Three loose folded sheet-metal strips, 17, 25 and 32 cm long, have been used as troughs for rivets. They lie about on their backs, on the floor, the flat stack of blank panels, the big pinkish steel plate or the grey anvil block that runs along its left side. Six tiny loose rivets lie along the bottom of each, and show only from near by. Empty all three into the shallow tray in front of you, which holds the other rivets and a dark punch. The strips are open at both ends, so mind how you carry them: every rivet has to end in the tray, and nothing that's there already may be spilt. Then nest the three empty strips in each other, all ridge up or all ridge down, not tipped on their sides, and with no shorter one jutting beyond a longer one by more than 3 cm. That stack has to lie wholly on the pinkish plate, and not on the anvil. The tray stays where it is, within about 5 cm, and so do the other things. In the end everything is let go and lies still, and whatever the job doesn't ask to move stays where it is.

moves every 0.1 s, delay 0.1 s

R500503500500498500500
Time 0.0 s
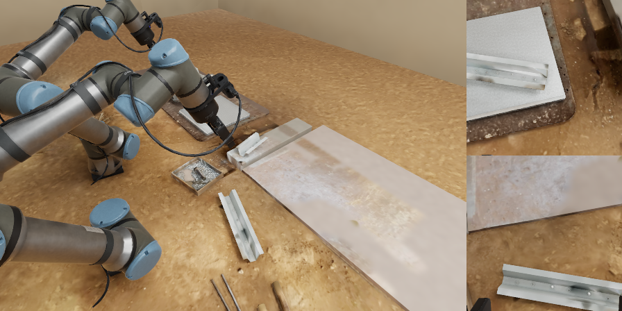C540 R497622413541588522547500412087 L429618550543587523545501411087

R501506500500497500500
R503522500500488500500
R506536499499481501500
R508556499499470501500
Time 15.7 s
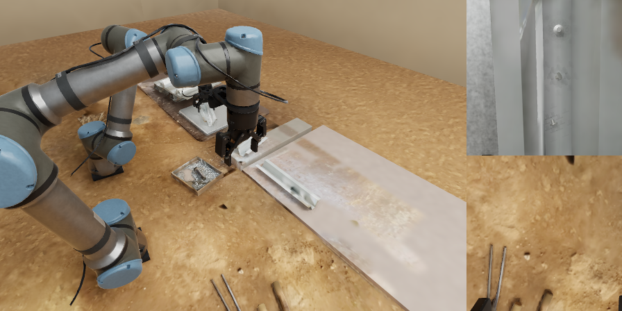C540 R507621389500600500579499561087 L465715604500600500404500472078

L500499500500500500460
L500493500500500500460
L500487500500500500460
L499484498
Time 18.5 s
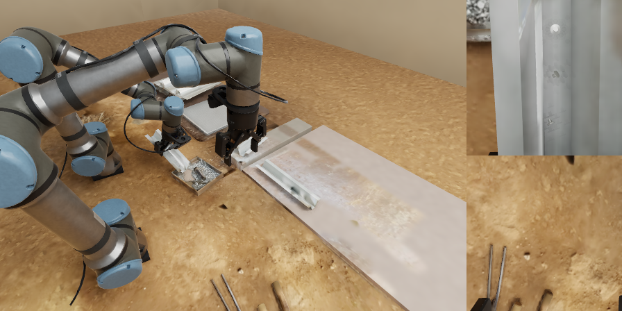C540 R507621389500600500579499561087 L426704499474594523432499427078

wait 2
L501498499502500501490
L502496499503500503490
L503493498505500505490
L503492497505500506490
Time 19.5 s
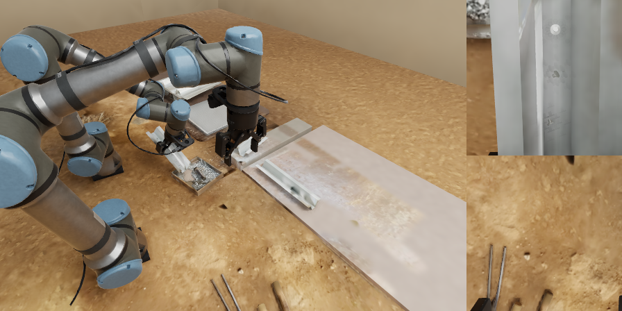C540 R507621389500600500579499561087 L428701498466589531432500427078

L502495498504500504490
L502495498504500504490
L503495498504500504490
L504495497504500504490
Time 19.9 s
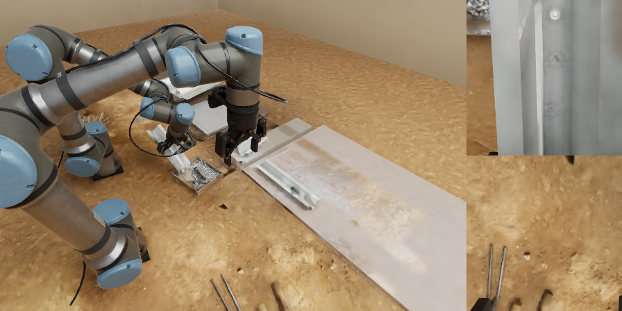C540 R507621389500600500579499561087 L429699497461585536432500427078

L506492495506500507490
L508489493509500511490
L507490493509500510490
L505494495506500507490
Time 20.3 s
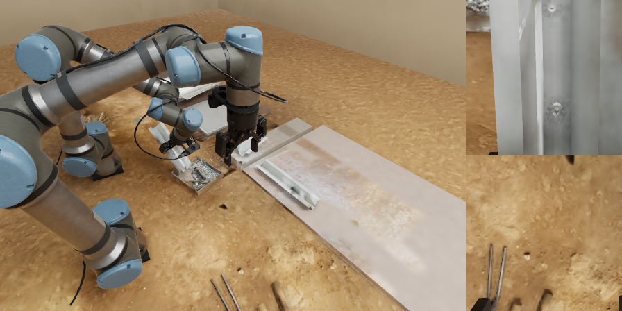C540 R507621389500600500579499561087 L431695495452576544432500427078

L502497498503500502490
L501499499
hold
hold
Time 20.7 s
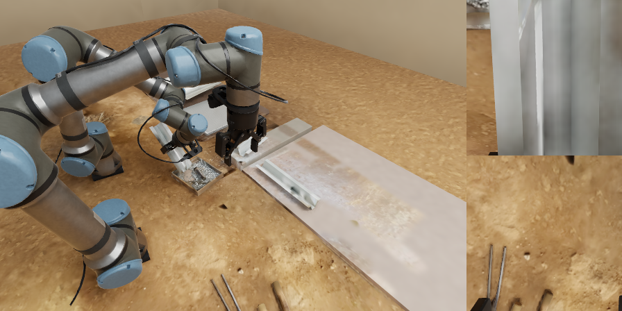C540 R507621389500600500579499561087 L432695494451574546432500427078

hold
hold
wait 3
L499496502498500498490
L497493503496500496490
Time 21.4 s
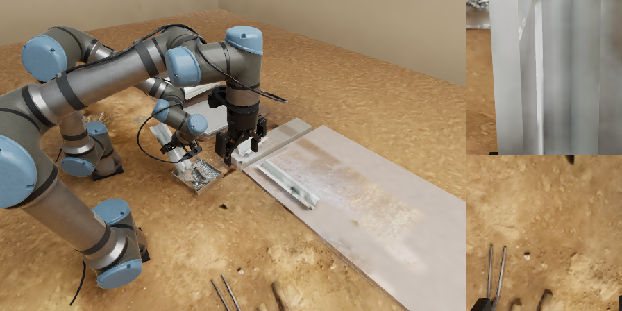C540 R507621389500600500579499561087 L432695494452575546432501427078

L491486508488500488490
L486483512482500481490
L488493513478500475490
L493508510477500475490
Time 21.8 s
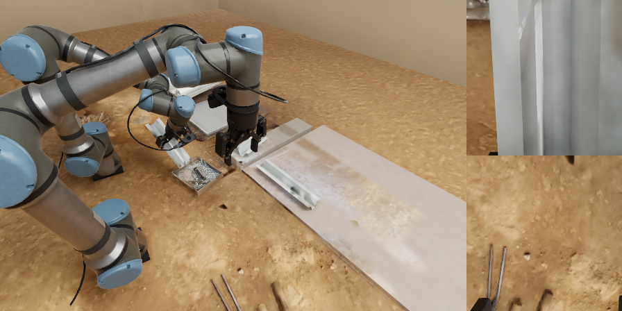C540 R507621389500600500579499561087 L428690498469590529432500427078

L512524500477501476490
L528529493478501476490
L550523481485502484490
L560514476491502490490
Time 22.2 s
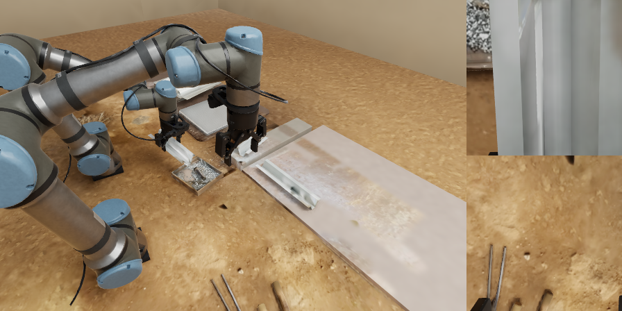C540 R507621389500600500579499561087 L436699496497600503431500427078

L569505471497503497490
L569503471499503498490
L571500470
L570500470500503500490
